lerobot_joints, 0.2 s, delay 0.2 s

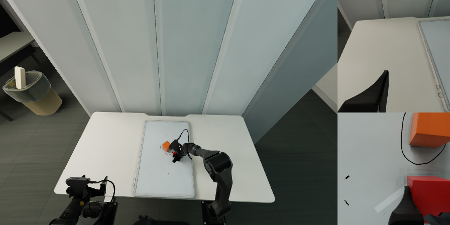R joints 26 111 -56 18 22 -42, 330 -115 50, 21 26 -94, 76 -65 -1, 50. L joints -1 3 -30 0 62 3, 113 304 288, 84 1 -55, -4 -100 -8, 100. Camera -74 -52 1000, 65 0 -76, -1 -100 0
{"right_j1.pos": 25.9, "right_j2.pos": 111.2, "right_j3.pos": -55.6, "right_j4.pos": 18.4, "right_j5.pos": 22.0, "right_j6.pos": -41.8, "right_grip.pos": 50, "left_j1.pos": -0.7, "left_j2.pos": 2.7, "left_j3.pos": -30.1, "left_j4.pos": 0.4, "left_j5.pos": 62.0, "left_j6.pos": 3.3, "left_grip.pos": 100}

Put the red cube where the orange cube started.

{"right_j1.pos": 25.6, "right_j2.pos": 111.7, "right_j3.pos": -55.5, "right_j4.pos": 18.7, "right_j5.pos": 21.8, "right_j6.pos": -42.3, "right_grip.pos": 9, "left_j1.pos": -0.7, "left_j2.pos": 2.7, "left_j3.pos": -30.1, "left_j4.pos": 0.4, "left_j5.pos": 62.0, "left_j6.pos": 3.3, "left_grip.pos": 100}
